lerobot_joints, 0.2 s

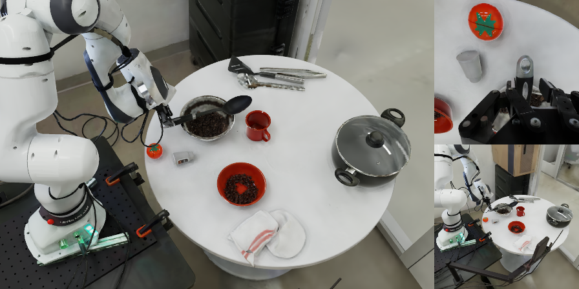R joints 53 33 -29 -143 -50 183 103, 418 202 100, 25 -10 -96, 37 93 0, 42. Camera 48 -615 1272, 32 45 -83, 82 -57 0
{"j1.pos": 53.2, "j2.pos": 33.0, "j3.pos": -28.6, "j4.pos": -142.8, "j5.pos": -49.9, "j6.pos": 183.1, "j7.pos": 102.6, "grip.pos": 48}

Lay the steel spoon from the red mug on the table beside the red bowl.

{"j1.pos": 43.1, "j2.pos": 20.6, "j3.pos": -18.1, "j4.pos": -146.0, "j5.pos": -40.3, "j6.pos": 169.8, "j7.pos": 100.0, "grip.pos": 48}
